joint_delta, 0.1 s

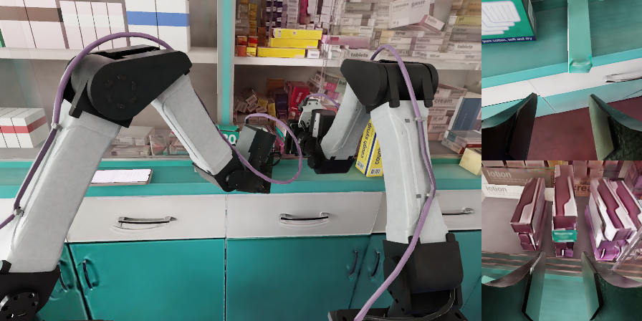R joints 4 126 58 64 -3 0, 562 -221 68, 99 12 -7, 12 -99 -1, 40. L joints -50 124 65 31 -37 -16, 403 -71 22, 91 -17 -37, -19 -98 -3, 58. Camera -250 8 406, 89 -8 -44, -7 -100 3

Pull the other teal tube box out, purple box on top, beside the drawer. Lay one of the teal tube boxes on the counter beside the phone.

R500501498498498499501 L494517534487487490499
